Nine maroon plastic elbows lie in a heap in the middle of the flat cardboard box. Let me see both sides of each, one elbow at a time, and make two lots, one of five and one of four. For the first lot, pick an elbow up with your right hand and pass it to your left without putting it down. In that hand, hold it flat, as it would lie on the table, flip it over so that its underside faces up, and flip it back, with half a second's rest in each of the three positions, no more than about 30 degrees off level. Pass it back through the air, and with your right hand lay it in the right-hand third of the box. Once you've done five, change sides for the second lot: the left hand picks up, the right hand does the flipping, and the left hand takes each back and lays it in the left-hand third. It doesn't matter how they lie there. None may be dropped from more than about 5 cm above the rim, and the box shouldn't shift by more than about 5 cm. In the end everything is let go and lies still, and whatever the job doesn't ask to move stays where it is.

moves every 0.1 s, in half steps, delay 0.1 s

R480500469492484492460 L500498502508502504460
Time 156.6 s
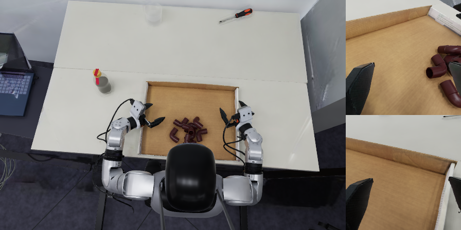C572 R563732338462526589592503538082e576721252 L490732331579532552561471426082e452720262

R463500440483466485460 L500496502514502507460
R432500391471440475467 L500492506531506518470
R409498362463422472486 L502490508545508526489
R413498368465428474500 L505482510564512537500
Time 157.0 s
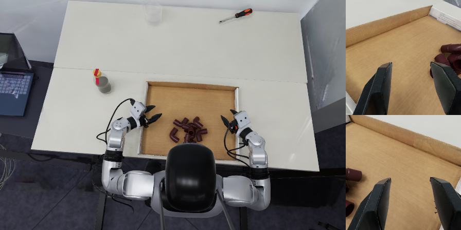C572 R557732326447541574581498559039e581716248 L490732331578531555561483422041e452720261

R428498394471442479500 L505480512574514542500
R461500438482470491500 L505476516587516548500
R482502471490488497500 L505476516593516551500
R498504492 L505476516597518555500
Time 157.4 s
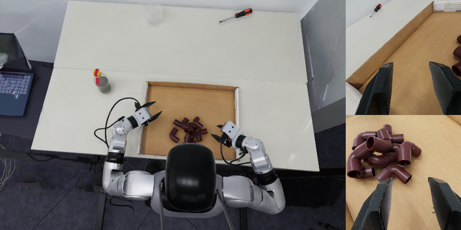C572 R546731310433557548558500581037e588709246 L490728334575524561553534422039e453721260

R502504498 L507476514599520557500
R504502500 L509476514597520555500
R504502500 L508480510593518553500
R504502500 L506482508587518550500
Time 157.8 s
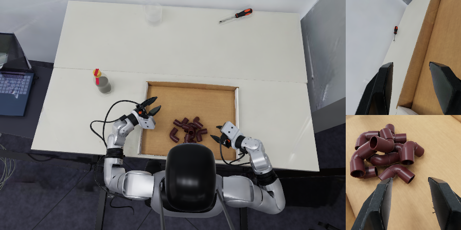C572 R546732309433557547558501582037e588709246 L491723338576510564522589461039e454721264

L506486506579516548500
L504490506566514539500
L502494504554510533500
L500494504537508522500
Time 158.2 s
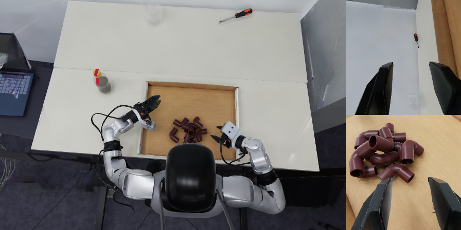C572 R546732309433557547558502581037e588709246 L492720339579502561498600498039e454720270

L500496504523504515500
Re506490502 L500492504512502505500
Re506492502 L500494502506500502500
L500492502
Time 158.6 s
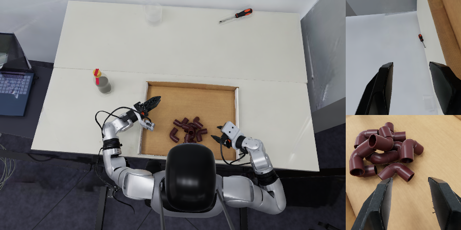C572 R547732309433558547558502581037e589708246 L492721339581502559490599511039e454719271

L500490502
L500492502
L500492502
L500494500
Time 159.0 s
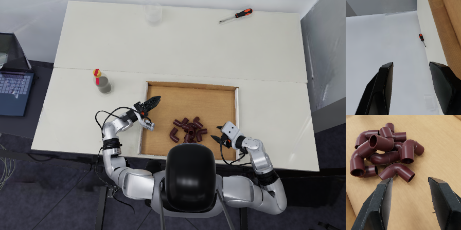C572 R546732309433557547558502581037e589708246 L492720339581502559489599512039e454719271

L500494500
L500496500
hold
hold
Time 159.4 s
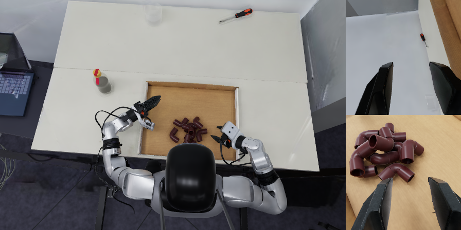C572 R546732309433557547558502581037e589707247 L492720339581501559490599512039e454719271

hold
R500502502500488496500
R502504506500476494500
R505510514497454486500
R507518518497440482500
R503534518497426478500
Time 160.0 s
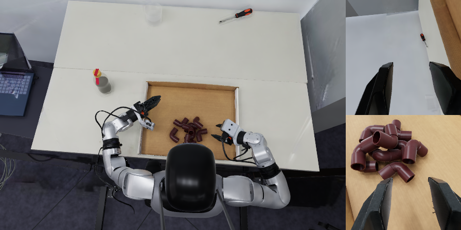C572 R546732311428561534542499591037e591705253 L492720339581501559490599512039e454719271

R497552510493420476500
R488564507493426476500
R482572501493432476500
R476568495493454482500
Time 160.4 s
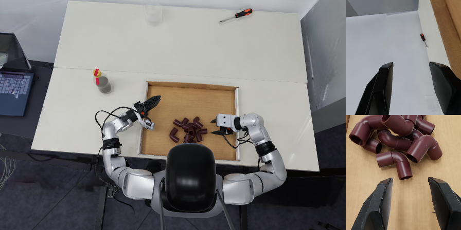C572 R544739314428569500498498600037e589704269 L492720339581501559490599512039e454719271

R474560495497472488500
R476546493498488494500e487502519
R476532499502494498500e493498514
R484514501502498500474
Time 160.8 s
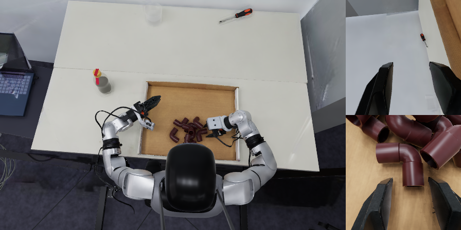C572 R540749313434574486481502598037e583707275 L492720339581501559490599512039e454719271

R488504501502498502474
R496502498498498498484
R496502498498500498489
R500500498498500498489
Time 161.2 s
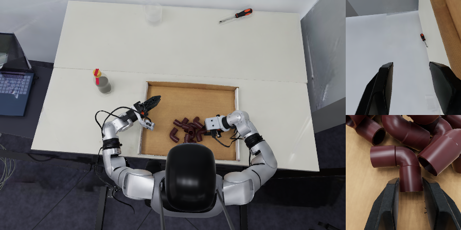C572 R538750313434574487480499598022e583706276 L492720339581501559490599512039e454719271

R502496498498500498489
R514476501
R524456505
R511420525504504502490 L504500498500502500500
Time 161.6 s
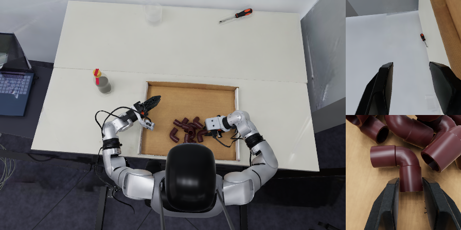C572 R540749312435575485480502598022e584704276 L492720339581501559490599512039e454719271

R492394546510508503490e513446527 L510502495502504498500
R458386572514518501490e493444550 L525504489502510496500
R434392587514524499490 L539510484502514494500
R413416597512528499490 L553512479499518490500
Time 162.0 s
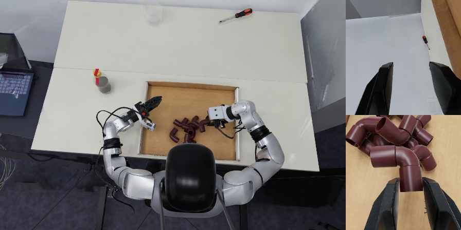C572 R538733321435576494486496599022e584697282 L494719338583498556493599514039e455719272

R417434606514532497490 L559514475499522488500
R437464599514532495490 L555514477499520490500
R450480587514530493490 L549514477500518492500
R473490557510518495490 L531510484500512496500
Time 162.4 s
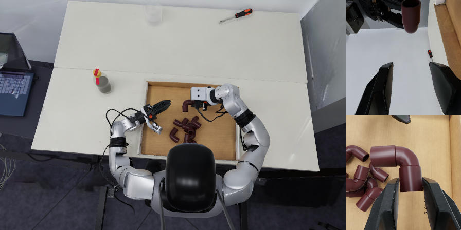C572 R522723337436576509501489599022e573693294 L503720335588492547502599515039e457720273

R492490534506512498490 L516508493
R499488518506504500490 L508506498
R495484512506500500490 L506504498
R495482510506500500490 L504502498
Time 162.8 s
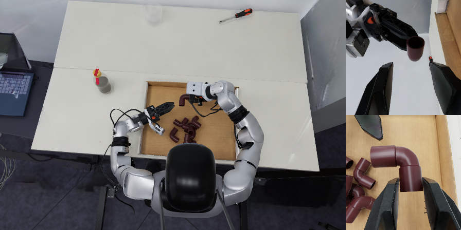C572 R521724342438577514507488599022e569692296 L506721333590490543504599515039e458721273

R494482508506500500490 L504502498
R494482506506500502490 L504502498
R496486506
R498490506
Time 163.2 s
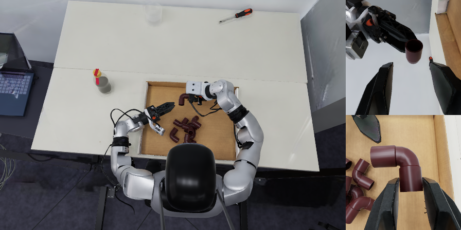C572 R520723342438577515507487599022e569692296 L506721333590490543504599515039e459721273

R500494504
hold
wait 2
L504500504498498498500
L508500506496498496500
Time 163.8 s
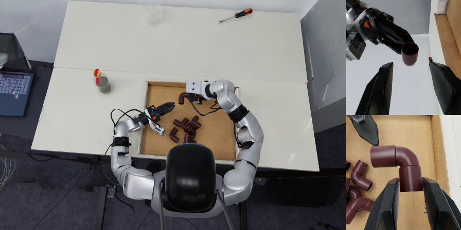C572 R520722343438577516508486599022e569691296 L507722333590491543503599515039e459721273

L517496511494498492500
L523494517493496488500
L531492520493496490500
L531492520496498494500
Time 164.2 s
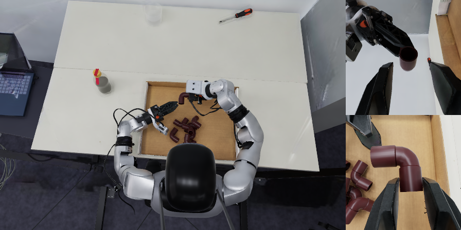C572 R520722343438577516508486599022e569691296 L510722335589489544506599511039e461722274

L527492519
L523494515
L514496509500500498471
L506496506500500498471
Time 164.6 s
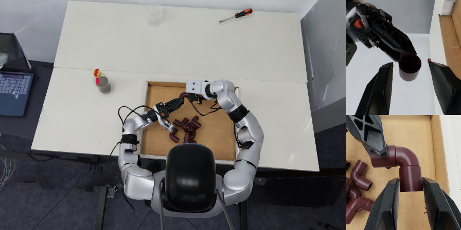C572 R520722343438577516508486599022e569691296 L515721337589488545508599510034e464722276

L502498504500500500483
L502502502498500500489
R498498498500498500517 L502502502498500500489
R500498498500498500517 L502502502498500500489
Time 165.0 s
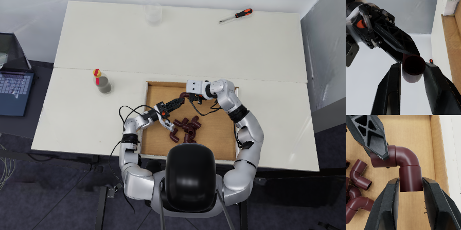C572 R520722343438577516508485599024e569691296 L515720338588488545509599510022e465722277

R506486496498498496512
R514474495494498494500 L500494502
R524466495492500492500 L500494502
R528466491490500493500 L500494500
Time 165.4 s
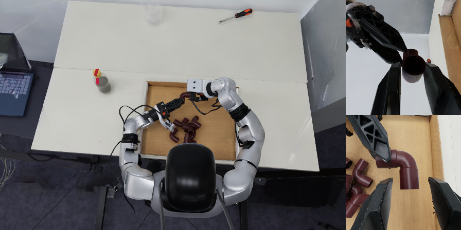C572 R521718343439578515506486599037e569689297 L515721338589489545508599509022e465722277

R526474493490500493500
R518482493492500494500
R510494495494500496500
R508500498
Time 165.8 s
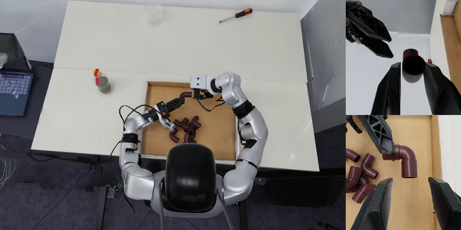C572 R525713342442580511504489599037e570684297 L515721338588488545509599509022e465722277

R504504500 L500500500484502493490
R504504500 L500500500467504484490
L498500500428510462490
L498498500399514445490
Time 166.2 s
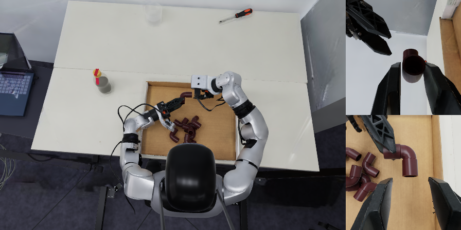C572 R525713342442581511505490599037e570684297 L516721338588489546514599495022e466723277

Re506488498 L496492500364518425490
Re506486498 L496494500341522414490
L502496494323528405490
R496504498 L510496492317532399490
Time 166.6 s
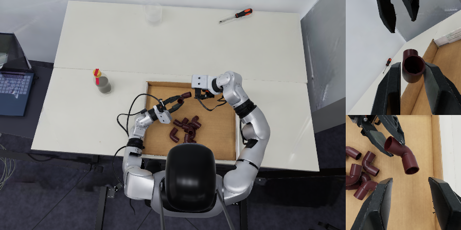C572 R526713342443581511505490599037e570682297 L514721340587489548547552428022e468725274

R500500502 L513502487317534401490
L511504485321534405490
L507502488342530418490
L505500486360528425490
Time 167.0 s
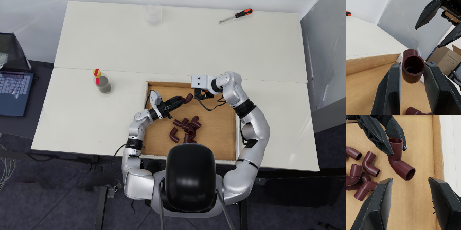C572 R525713342442581510505491599037e570682297 L515721340587488547525428436022e468725274

L503502488397520445490
L501500490428516460490
L500500494463508480490
L500500496484504491490
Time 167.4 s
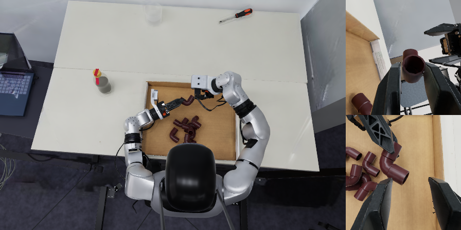C572 R525713342442581510505491599037e570682297 L515721339588488545500403476022e470724278

hold
hold
hold
hold
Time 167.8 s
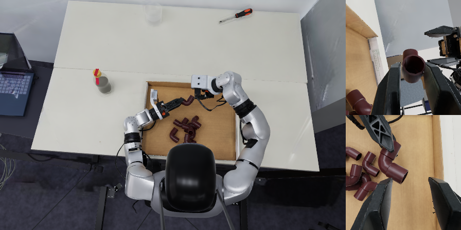C572 R525713342442581510505491599037e570682297 L515721338588488545497402480022e471724278

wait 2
L502502498504500502490
L502502498508500504490
L500502500539494520490
Re504490498 L498502502568490537490
Re506488498 L500502502609484561490
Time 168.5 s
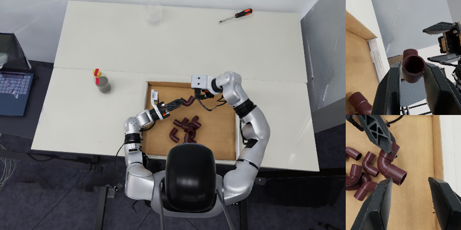C572 R525713342442581511505490599037e570682297 L515721338588487545502405468022e470724277

R498502498 L502498500636480573490
R498504498 L502494500665478586490
L504492498681478595490
L506494496689476600490
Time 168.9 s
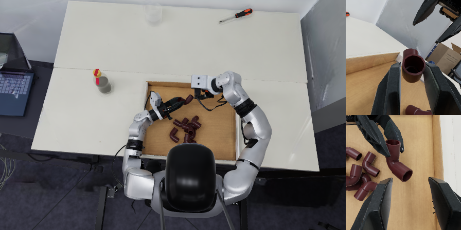C572 R525713342442581510505491599037e571681297 L514721339587488547540464416022e468725272

L505502490687476603490
L509502488677480597490
L509504484665484592490
L507510484634488575490
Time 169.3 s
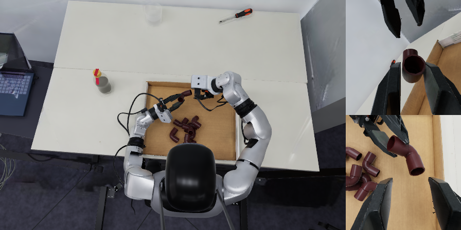C572 R525713342442581510505491599037e571681297 L515718340586486549537584460022e468724275

L505520482608492567490
L500514492568494545490
L498506498539496526490
L498504502514498509490
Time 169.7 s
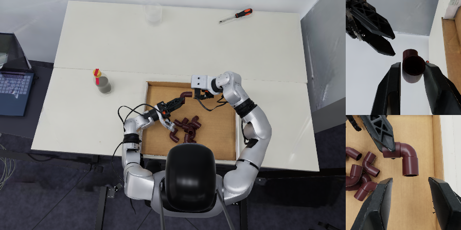C572 R525713342442581510505491599037e571680297 L516720338588487545512599505022e467723277

L498504500506498504490
L496502500
L496500502
hold
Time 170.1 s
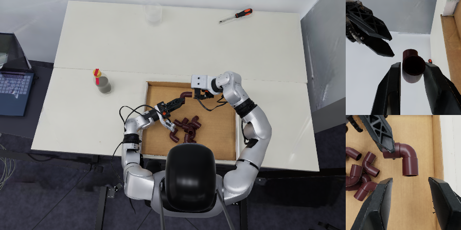C572 R525713342442581510505491599037e571680297 L516721338588488545509599509022e467723277

hold
hold
hold
R498506500500502502500
R496512502
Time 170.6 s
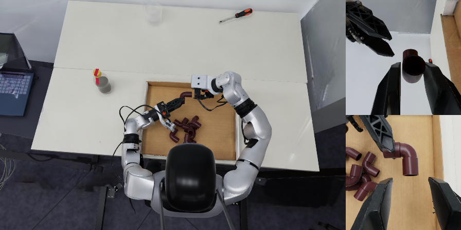C572 R525713342442581511505490599037e571681297 L516721338588488545509599510022e467723277

R490524503500502504500
R484532505
R478538505500500504500
R478536507
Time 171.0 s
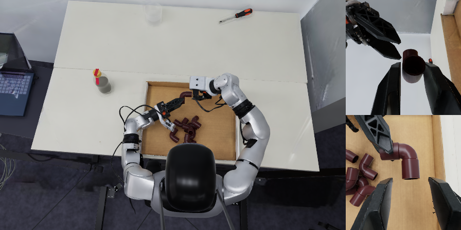C572 R523717343441580511506490599037e569683298 L515721338588488545509599510022e467723277

R480534505
R484530505
R492522502500500500473
R498514500500500500473
